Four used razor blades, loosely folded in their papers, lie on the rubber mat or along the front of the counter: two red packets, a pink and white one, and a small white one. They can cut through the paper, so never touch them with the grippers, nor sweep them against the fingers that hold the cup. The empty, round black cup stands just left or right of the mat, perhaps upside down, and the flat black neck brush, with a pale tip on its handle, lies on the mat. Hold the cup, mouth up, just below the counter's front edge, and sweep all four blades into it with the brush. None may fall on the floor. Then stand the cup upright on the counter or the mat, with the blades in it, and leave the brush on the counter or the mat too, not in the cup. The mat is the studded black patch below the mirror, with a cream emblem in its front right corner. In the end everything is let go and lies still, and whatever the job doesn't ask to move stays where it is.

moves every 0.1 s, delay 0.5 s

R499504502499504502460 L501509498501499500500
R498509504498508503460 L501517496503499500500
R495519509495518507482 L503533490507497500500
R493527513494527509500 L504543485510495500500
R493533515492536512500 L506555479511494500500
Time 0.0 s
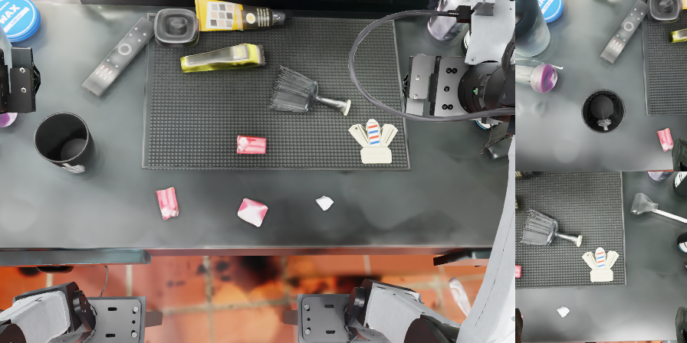C574 R567640318500588547600501500098 L431641318500588547600500500098

R493536515491542513500 L507562479511494499500
R494536516491545514500 L508566479510494499500
R493536516492546514500 L507565480510493499500
R493536516492547513500 L506554483509494499500
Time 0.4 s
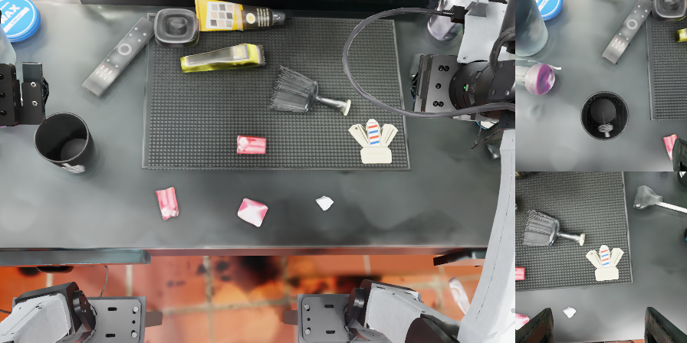C574 R565645320500590543599506489059 L432653317499586552600501502098

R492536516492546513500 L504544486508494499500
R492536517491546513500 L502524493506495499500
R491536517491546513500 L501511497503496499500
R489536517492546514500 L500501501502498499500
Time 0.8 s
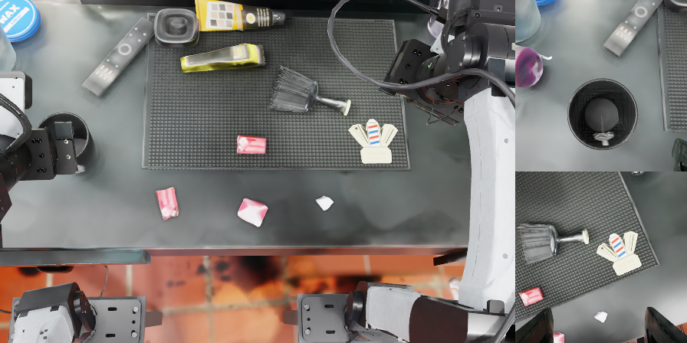C574 R561658325502595530586514451059 L434676310495578563600501506098

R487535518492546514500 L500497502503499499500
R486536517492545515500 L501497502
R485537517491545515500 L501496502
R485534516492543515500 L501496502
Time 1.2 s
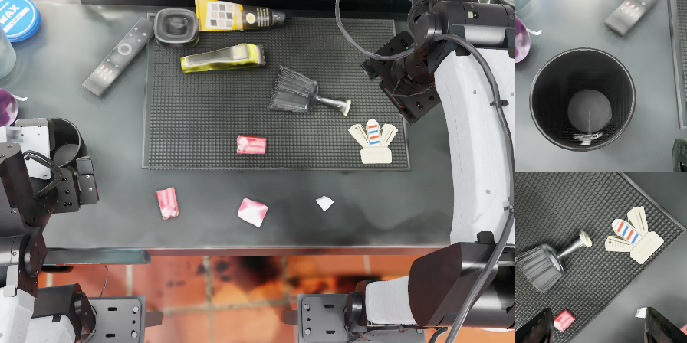C574 R558670331501599517555514418059 L435688306492574567599501511098

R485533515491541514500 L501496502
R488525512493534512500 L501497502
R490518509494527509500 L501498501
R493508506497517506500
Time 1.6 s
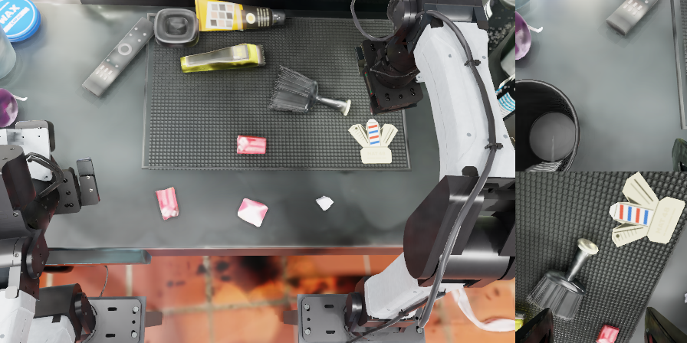C574 R555683337495600508514509401059 L435689306492574567599500512098

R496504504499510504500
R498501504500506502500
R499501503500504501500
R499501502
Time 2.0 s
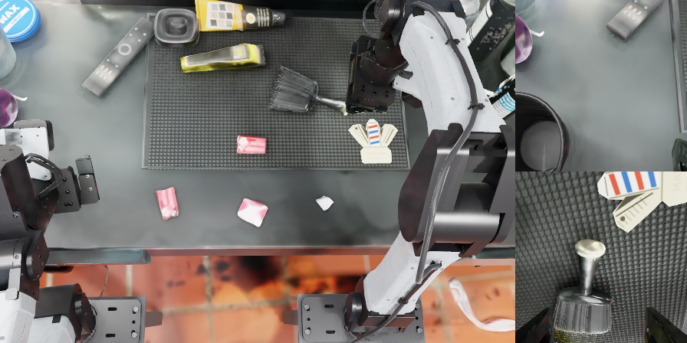C574 R551692341486599503479500402059 L435688307492573568599500512098

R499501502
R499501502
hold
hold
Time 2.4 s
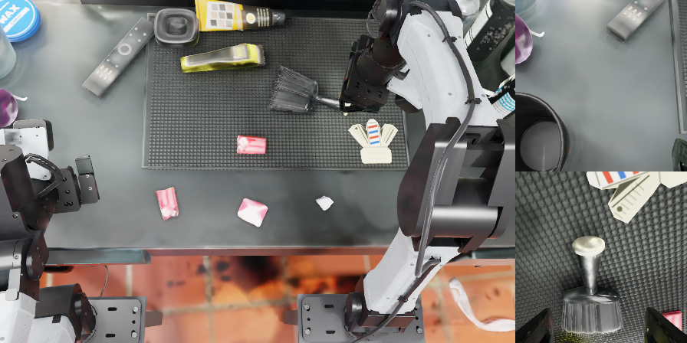C574 R550693341484599503472498404059 L435688307492573568599500512098

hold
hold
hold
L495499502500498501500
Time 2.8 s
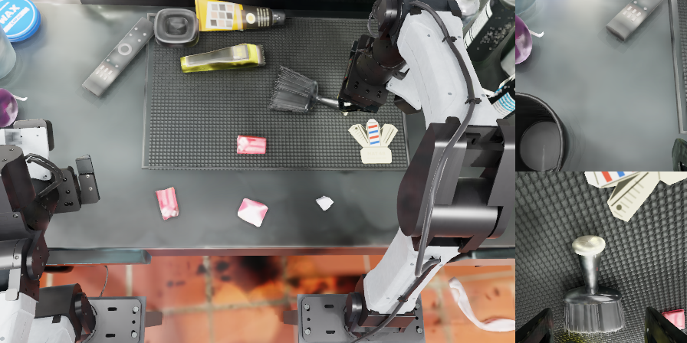C574 R550693342484599503470498405059 L435688307492573568599500512098

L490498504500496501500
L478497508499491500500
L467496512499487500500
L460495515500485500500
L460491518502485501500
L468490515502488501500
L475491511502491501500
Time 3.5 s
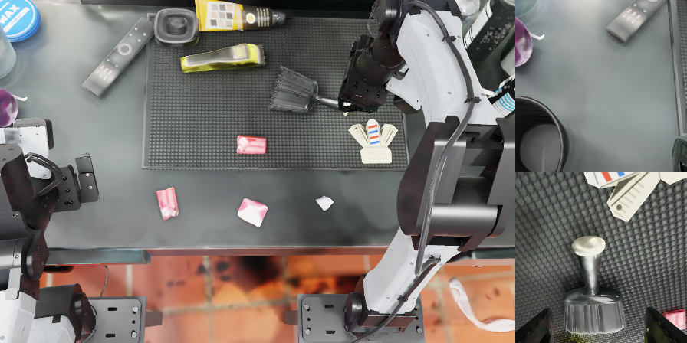C574 R550693342484599503470498405059 L434688308490573568599500515098

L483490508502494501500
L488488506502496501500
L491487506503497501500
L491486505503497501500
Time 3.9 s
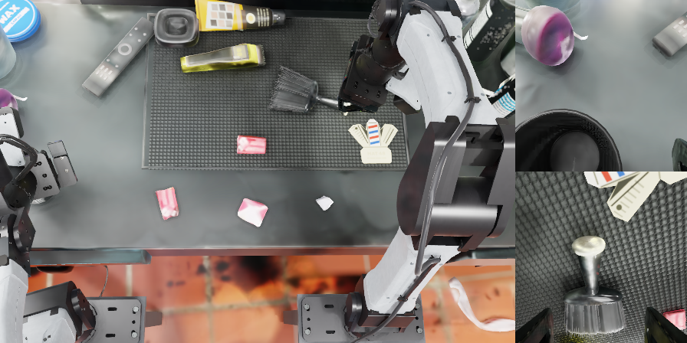C574 R550693342484599503470498405059 L422690311480574564595500531098

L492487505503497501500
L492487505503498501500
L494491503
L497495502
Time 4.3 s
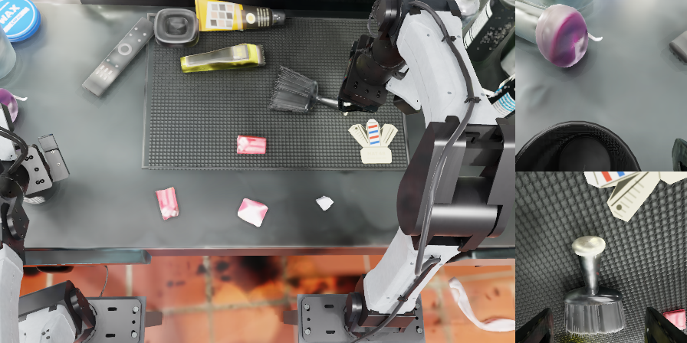C574 R550693342484599503470498405059 L420691312478575562594500533098

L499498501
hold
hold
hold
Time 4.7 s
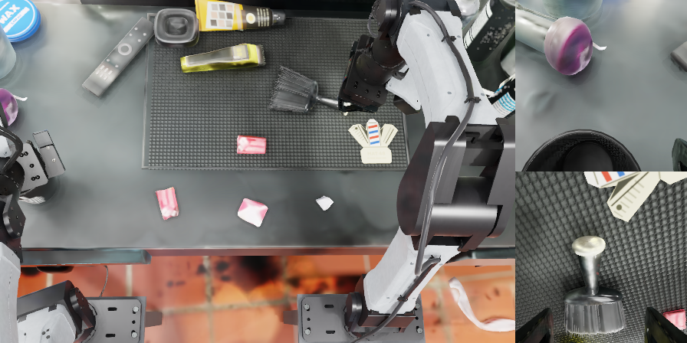C574 R550693342484599503470498405059 L418688313476573564593500536098

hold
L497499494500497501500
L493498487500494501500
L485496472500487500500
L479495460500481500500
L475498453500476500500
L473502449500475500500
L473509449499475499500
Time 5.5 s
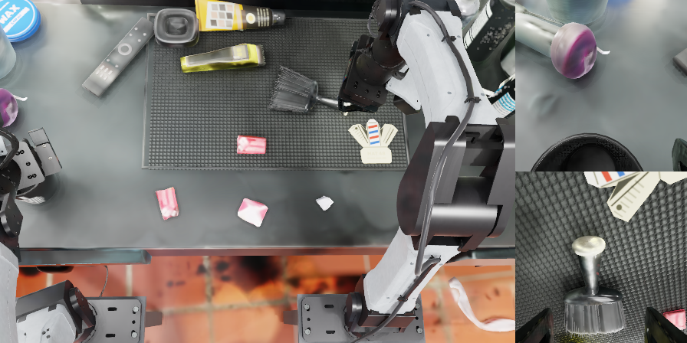C574 R550693342484599503470498405059 L417687312475573563593500537098

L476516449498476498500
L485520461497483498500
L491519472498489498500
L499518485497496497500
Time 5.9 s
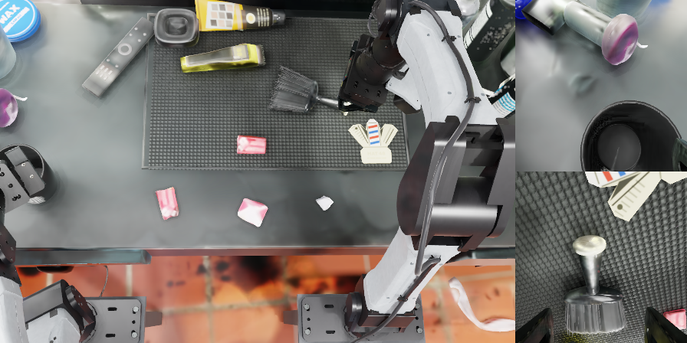C574 R550693342484599503470498405059 L409683298459571558582500558098

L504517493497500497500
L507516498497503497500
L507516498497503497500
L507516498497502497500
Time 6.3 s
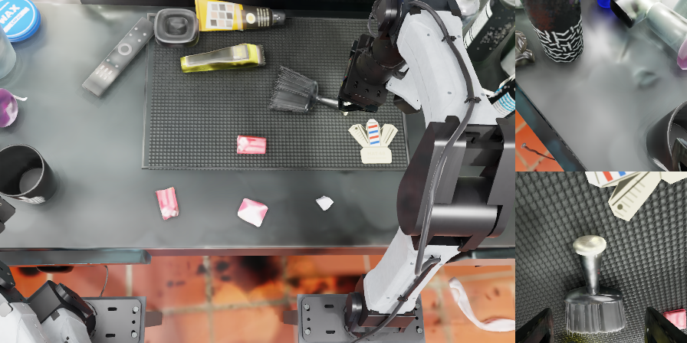C574 R550693342484599503470498405059 L400683283444570545563500577098

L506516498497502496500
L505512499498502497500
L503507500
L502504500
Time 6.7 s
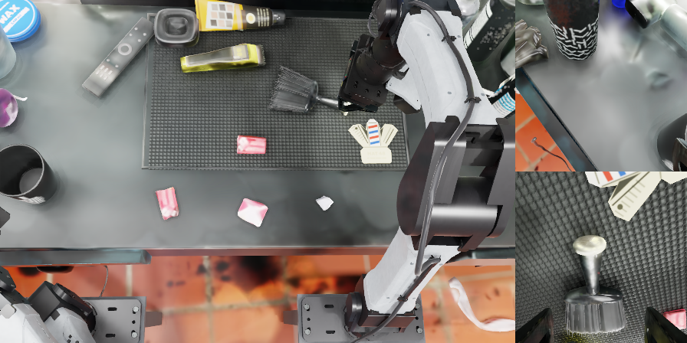C574 R550693342484599503470498405059 L400683282444570544562500578098

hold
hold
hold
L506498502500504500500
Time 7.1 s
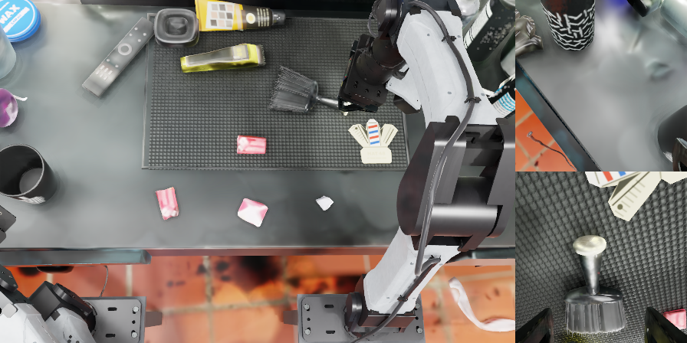C574 R550693342484599503470498405059 L401687281447572544563500577098

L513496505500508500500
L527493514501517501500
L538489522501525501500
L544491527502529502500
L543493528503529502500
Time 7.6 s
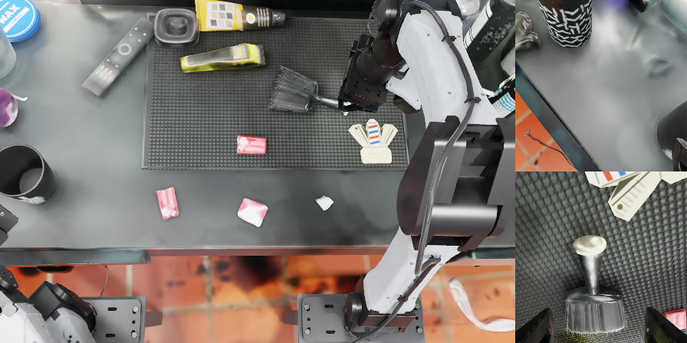C574 R550693342484599503470498405059 L402688281448573544564500577098

L533494522503522502500
L523498516502515501500
L511499510502507501500
L504500505
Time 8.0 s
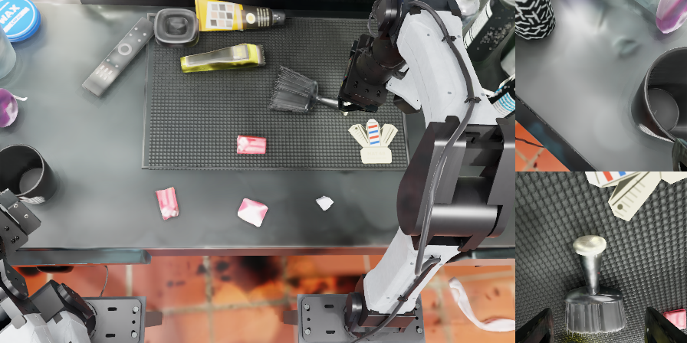C574 R550693342484599503470498405059 L414689287461575554581500559098

L500500502
L499499502
L499499502
L499499502
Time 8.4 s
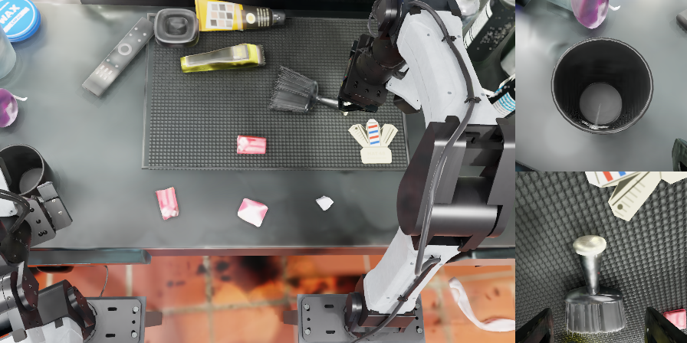C574 R550693342484599503470498405059 L424688293474573563593500538098

hold
hold
hold
hold
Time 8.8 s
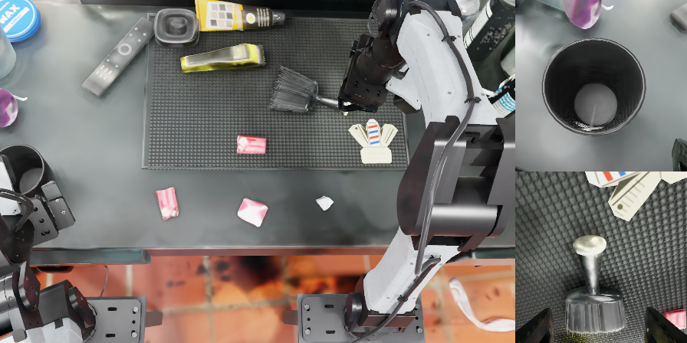C574 R550693342484599503470498405059 L424688293474573564593500537098

hold
hold
R498506502 L499505505
R497513504 L497511509
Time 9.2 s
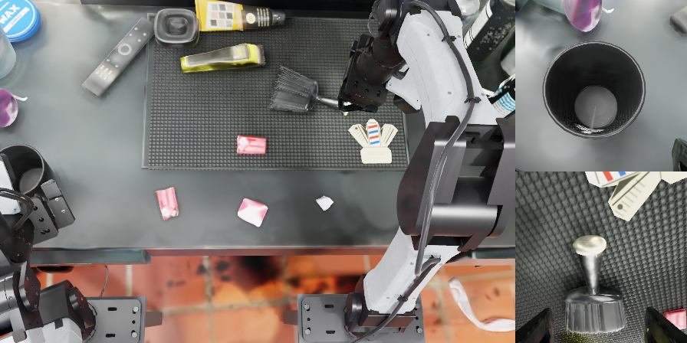C574 R550693342484599503470498405059 L424688294474572564592500538098

R494527504 L495521516
R491538502 L493528521
R489545494495500501500 L493531520
R490546488493500501500 L494531517497500499500
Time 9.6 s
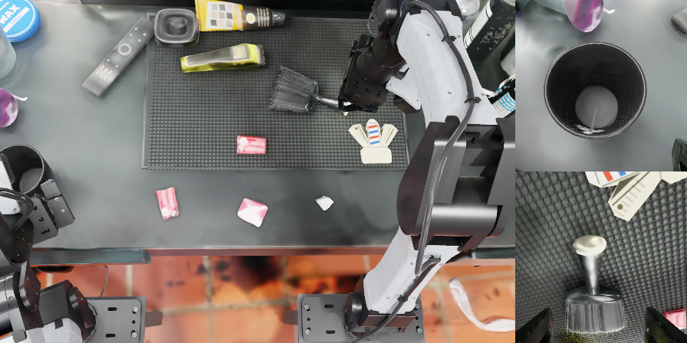C574 R550693342484599504470499405059 L423687294473572564592500538098

R493534486493501500500 L496521511
R494524486494501500500 L497514506
R495515488496501500500 L499505502
R496512488496501500500
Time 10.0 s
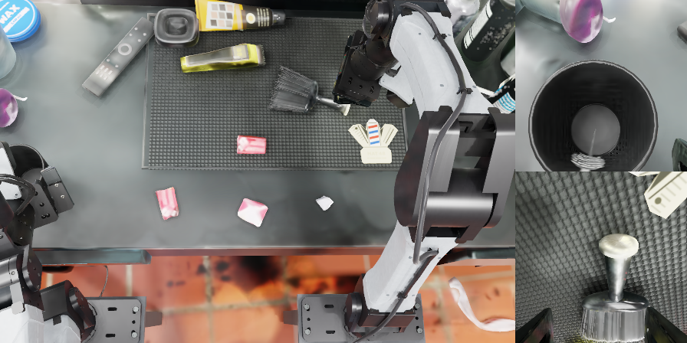C574 R548701348483598508471503404059 L420695302473571565592500538098

R497511487495501500500
R497510487495501500500
R497510488496500500500
R497510488496500500500
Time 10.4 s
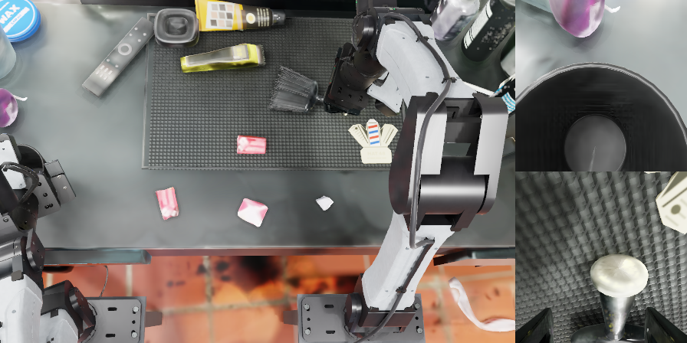C574 R547708348483598507471502404059 L419701305474572564592500538098

R498507491497500500500
R499504495
R500502497
R499501498
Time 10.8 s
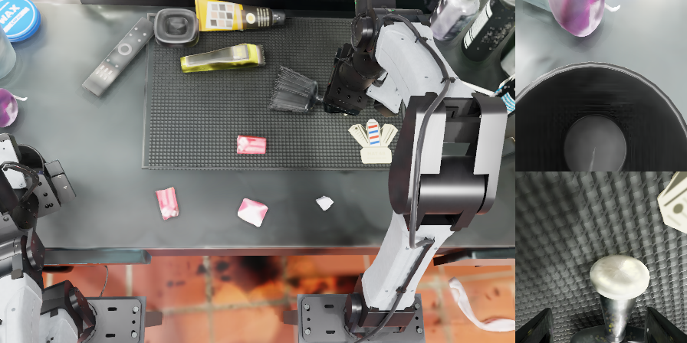C574 R547709347483598506470501405059 L419701305474573564592500538098

hold
hold
hold
hold
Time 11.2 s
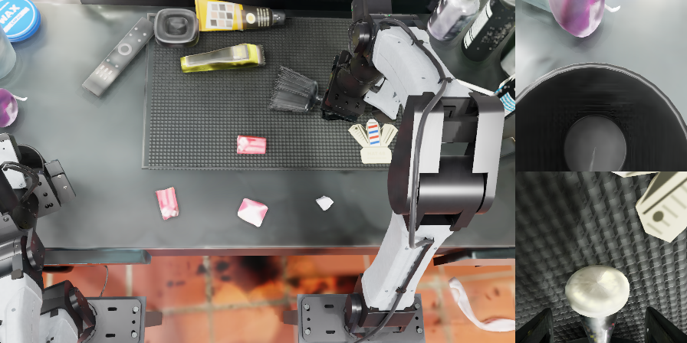C574 R546711344483599503470498405059 L419701305473572564592500538098

R501499500500500500460 L500500500500500500460
R501499500500500500460 L500500500500500500460
R501499500500500500463 L500500500499500500460
R501499501500500500481 L500500500499500500460
R501499500500500500482 L500500500500500500460
R501499501500500500482
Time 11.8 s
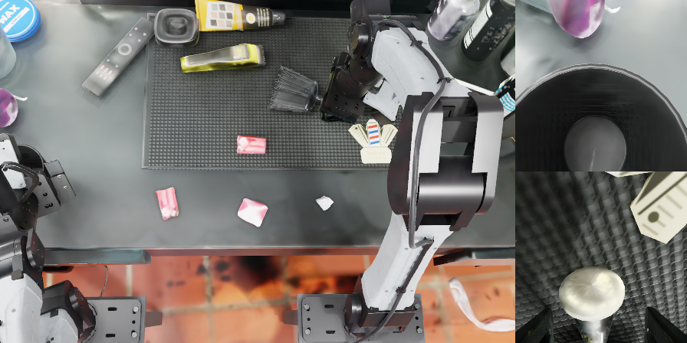C574 R546711344483599503470498405038 L419701305473572564592500538084

R500499501500500500482
hold
hold
R501497502 L500494500
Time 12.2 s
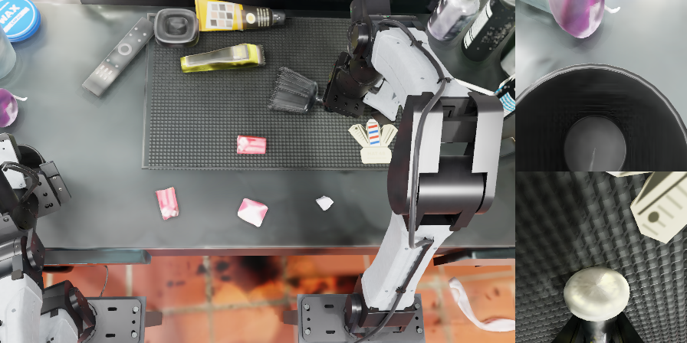C574 R546711344483599503470498405019 L419701305473572564592500538084

R500496502 L500487500
R500485501501499500490 L508476500500501500490
R499475501501498499490 L516467503502503500490
R494464502505490496490 L535466505505505501490
R489456505510482494490 L548467508508506501490
R482455502514471490490 L558469504511505501490
R479457500517464487490 L558470500512501500490
R479462496517460485490 L558472494512498498490
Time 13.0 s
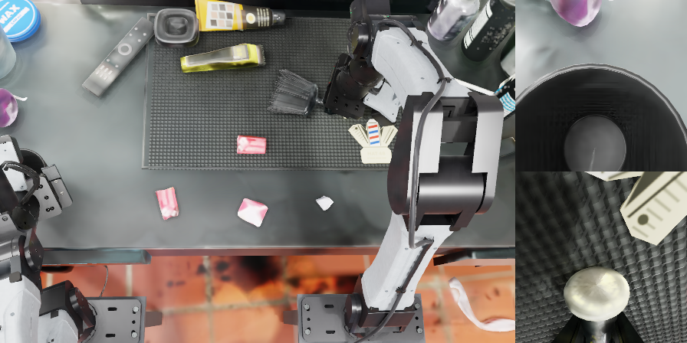C574 R546710342483599499470494405019 L423700302477578559593501536084

R481469489515459483490 L557472493513495497490
R483474487514459482490 L559472491514494495490
R483475487514458481490 L562472490515493492490
R483476487514458481490 L565473485514494489490
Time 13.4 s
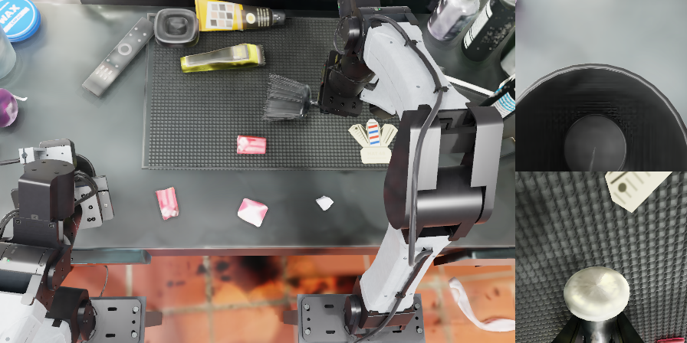C574 R540701340489599503493503400019 L446699299489579560599505512084

R483477487514458481490 L568475481513496487490
R482482487514458481490 L569478475511498487490
R480486486514458481490 L570480472510500487490
R479489485513458480490 L570482468509502487490
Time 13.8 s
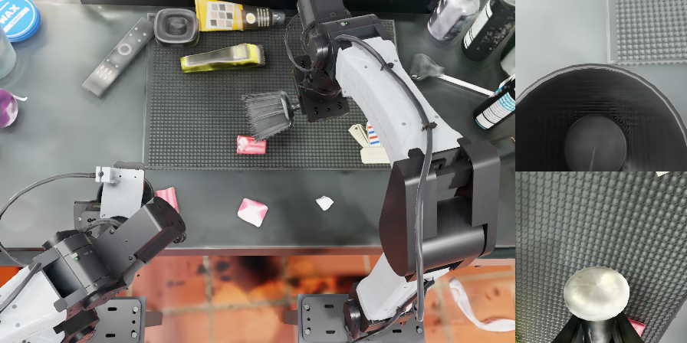C574 R531694335499599515536514408019 L467698291491579560599512500084

R479491485513459480490 L568484466507504488490
R480491486514460481490 L556494465507503490490
R480491486514460481490 L545503465506502491490
R485490488512466483490 L527521475506500492490
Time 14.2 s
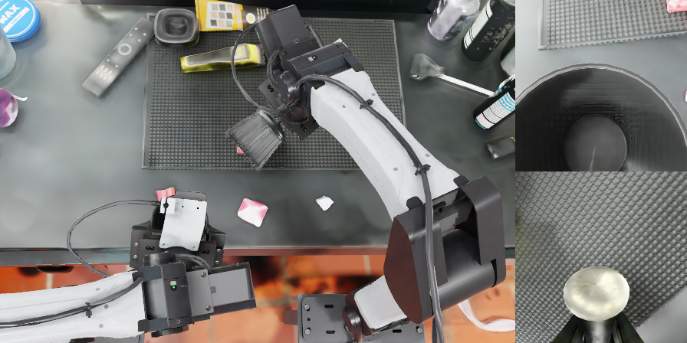C574 R522690329503596529574518435019 L488697281496577564599511494084

R488490491511471485490 L518532485505498492490
R496491496509481489490 L510542496505497493490
R500491499507489492490 L501550503506498497490
R503491500505494495490 L498546506506499498490
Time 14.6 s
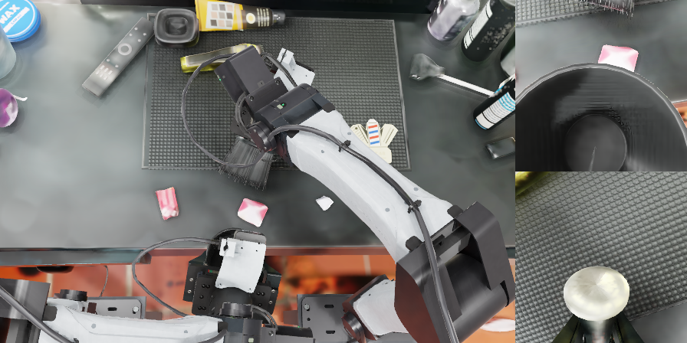C574 R513690323501591542596511474019 L506699269503575566599508486084

R503491501504497497490 L498539506506500499490
R503491501504498499490 L500524506506500499490
R503491501504499499490 L501514505506500499490
R503491501504499499490 L502503505506500498490
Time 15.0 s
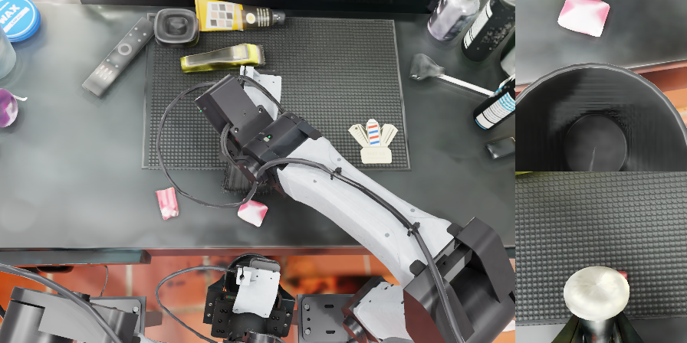C574 R510690320500588548600501499019 L511715264506575566599502488084

R502493501503500499490 L503498505505500497490
R501497500 L503495505505501497490
L503495505506501497490
L503494505506501497490
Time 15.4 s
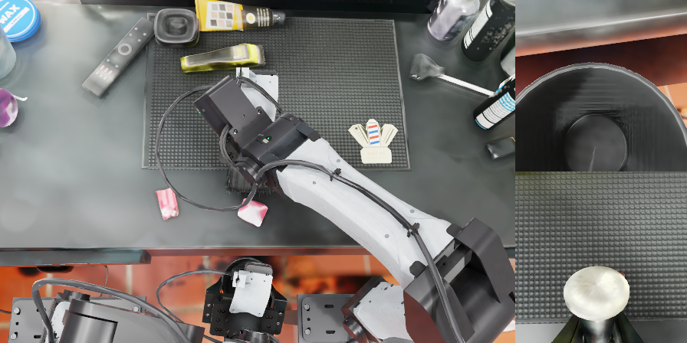C574 R510690320500587549600499501019 L510727264504575566599504488084

L503494505506501497490
L503495504505501498490
L502496503503500498490
L502497501
